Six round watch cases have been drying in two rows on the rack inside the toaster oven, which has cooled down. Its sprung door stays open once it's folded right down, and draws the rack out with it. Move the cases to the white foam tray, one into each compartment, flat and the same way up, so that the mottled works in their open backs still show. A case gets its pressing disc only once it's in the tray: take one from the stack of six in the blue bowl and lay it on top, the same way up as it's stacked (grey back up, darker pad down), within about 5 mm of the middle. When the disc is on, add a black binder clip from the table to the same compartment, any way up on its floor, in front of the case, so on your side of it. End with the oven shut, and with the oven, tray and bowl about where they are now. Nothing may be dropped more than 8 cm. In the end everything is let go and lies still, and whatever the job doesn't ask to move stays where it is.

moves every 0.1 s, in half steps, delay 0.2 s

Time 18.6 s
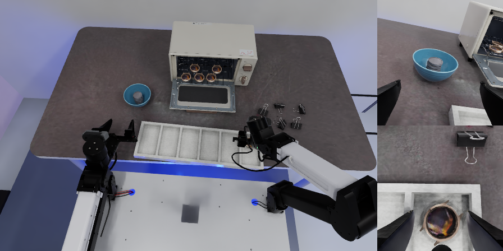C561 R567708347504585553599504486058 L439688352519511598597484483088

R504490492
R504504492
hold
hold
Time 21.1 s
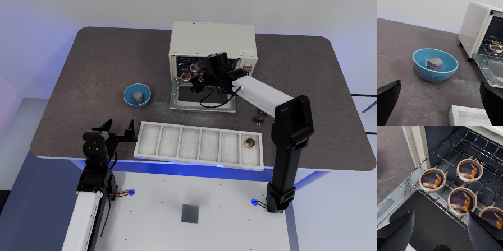C561 R511689408455567559581503558058 L439688352519511598597484483088

R492504500
R494506500
R494508498
R494508498
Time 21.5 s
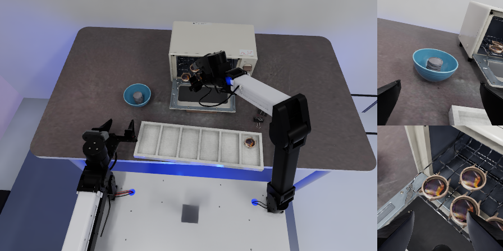C561 R510688409454566559580502560058 L439688352519511598597484483088

R496506498
hold
hold
hold
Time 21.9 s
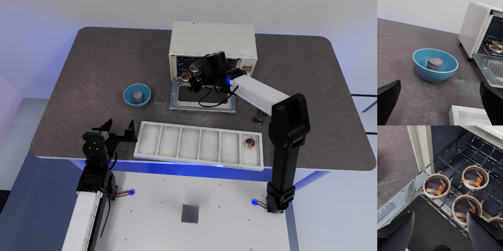C561 R510689408453566559580503561058 L439688352519511598597484483088

R485510515494506496500
R471518527488510493500
R468528532483514489500
R472532531481516487500
R479534529485514489500
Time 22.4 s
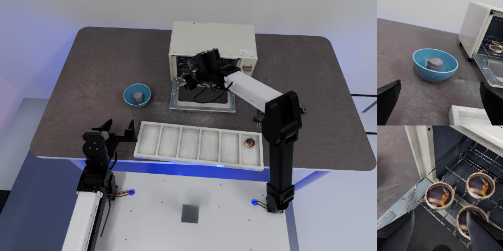C561 R504691413457570557581503558058 L439688352519511598597484483088

R485536525488512491500
R491534520492508494500
R495532516496506496500
R499518510498504496474
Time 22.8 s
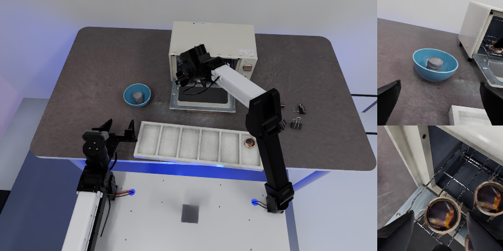C561 R500697418464576554585503553058 L439688352519511598597484483088

R500508506500502498474
R504502502500502498485
R504500502500502500488
R504500502500502500488
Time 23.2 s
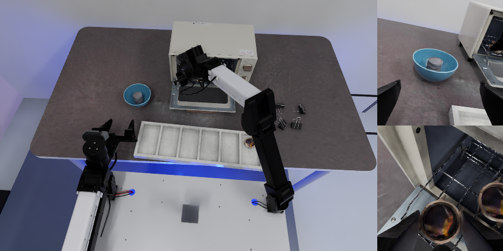C561 R499699419465577553585503553045 L439688352519511598597484483088

R504500502500502500488
R513488485
R525476471
R536476454
R539480448
R524486469
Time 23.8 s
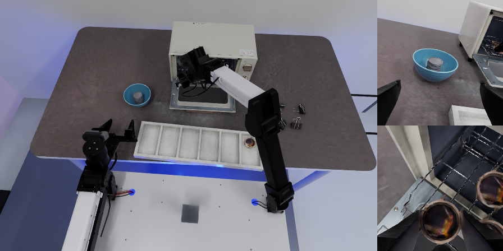C561 R503698413465578552585503552045 L439688352519511598597484483088

R519472475
R526462465
R532444456
R530440458
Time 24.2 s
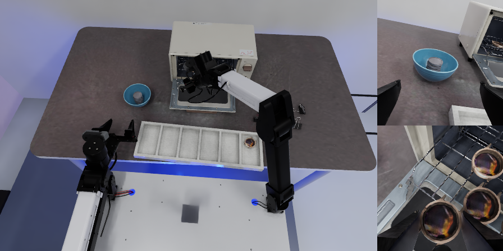C561 R508694406465578553585503552045 L439688352519511598597484483088

R519464475
R510488492
R504502498
hold
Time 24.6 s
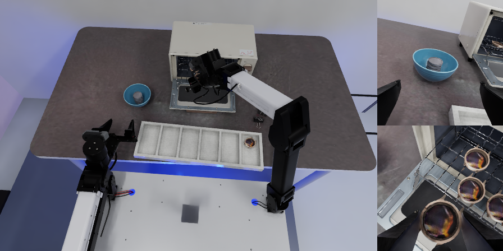C561 R511686401464576554585503552045 L439688352519511598597484483088

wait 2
R506500494498502498490
R511504479496508498490
R520510457492516498490
R525514437490524501490
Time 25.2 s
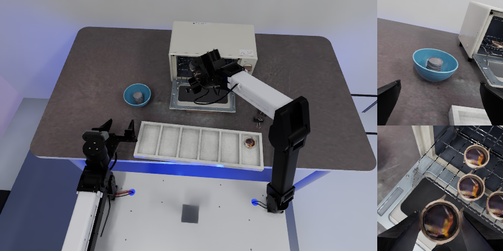C561 R513688399467578553586503551045 L439688352519511598597484483088

R536520422488530501490
R548524411488536501490
R557528405488542501490
R565532401490544499490
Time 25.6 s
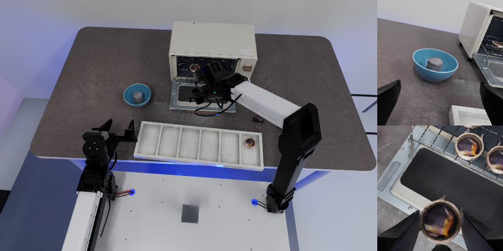C561 R520693384477583551594505535045 L439688352519511598597484483088

R573538400492544498490
R577540404496544496490
R576538414500542496490
R570534426502538498490
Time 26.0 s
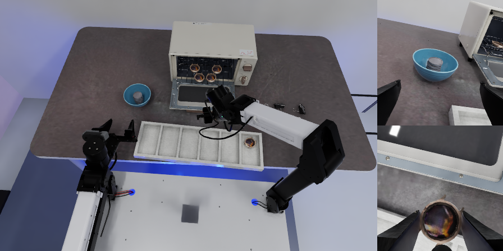C561 R533701363492587549600505509045 L439688352519511598597484483088

R563528441504532498490
R550520455504524498490
R531510474504516498490
R516500491504508500490
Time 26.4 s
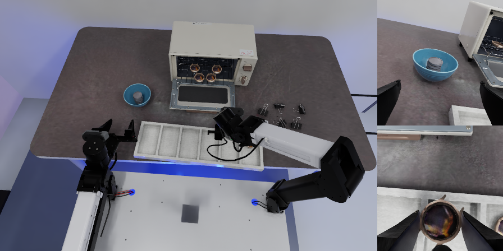C561 R545707350503587550599503489045 L439688352519511598597484483088

R506496500
R504496502
R504496502
R504496502
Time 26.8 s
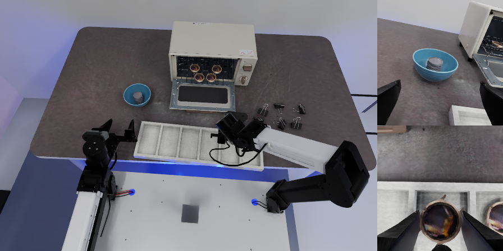C561 R546708348504586550599503486045 L439688352519511598597484483088

R504494502
R502496502
hold
hold
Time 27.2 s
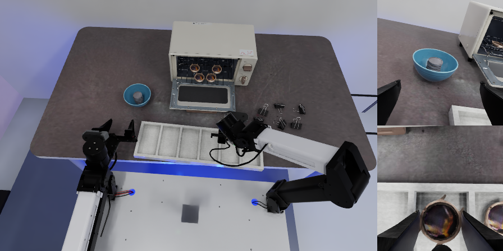C561 R547707348505586551599503486045 L439688352519511598597484483088

hold
R500522500
R500546502
R500548504
R496534506
